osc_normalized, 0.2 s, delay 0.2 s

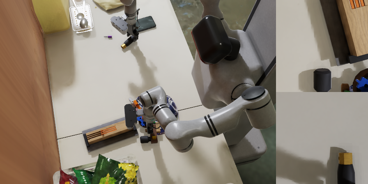R 259 -454 38, -2 -3 -100, 55 -83 2, 43. L 284 67 46, -1 0 -100, -12 -99 1, 16. Camera 436 542 1385, -9 -44 -89, -98 21 0

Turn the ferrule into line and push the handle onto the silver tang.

[-0.003, 0.000, -0.036, 0.000, 0.000, 0.000, -0.32, 0.000, 0.000, 0.000, 0.000, 0.000, 0.000, 0.49]
